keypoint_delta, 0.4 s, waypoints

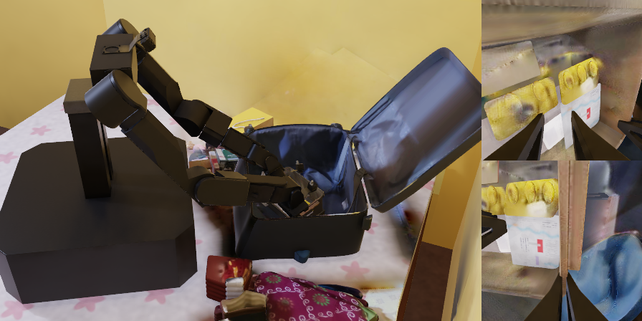R 192 1208 1424, 20 94 29, 57 13 -81, 4. L 189 1226 1531, 52 77 -38, 20 -54 -82, 29. Camera 1318, 0 56 83, 100 0 0

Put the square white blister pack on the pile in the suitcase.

R500500500503500496498499503 L508502483500498495497504501
